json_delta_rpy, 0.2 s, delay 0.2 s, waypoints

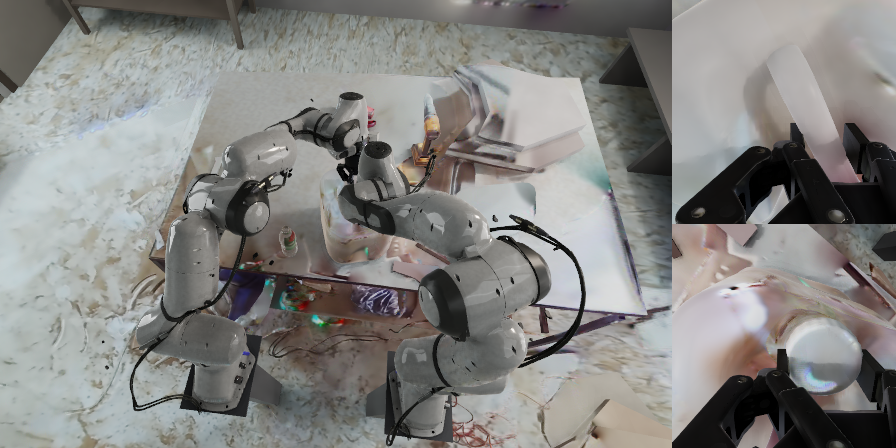R 459 -91 291, -2 -1 -100, -58 81 1, 55. L 583 -57 277, -26 -15 -95, -15 -97 20, 38. Camera -140 -33 1358, 47 3 -88, 11 -99 2

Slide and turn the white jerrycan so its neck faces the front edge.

{"right": {"position": {"x": -25.3, "y": 47.5, "z": 0.0}, "rotation": {"roll": 1.6, "pitch": 0.1, "yaw": -7.1}, "grip": 0.16}, "left": {"position": {"x": -25.3, "y": 29.4, "z": -16.0}, "rotation": {"roll": 2.3, "pitch": 2.7, "yaw": -8.8}, "grip": 0.00}}
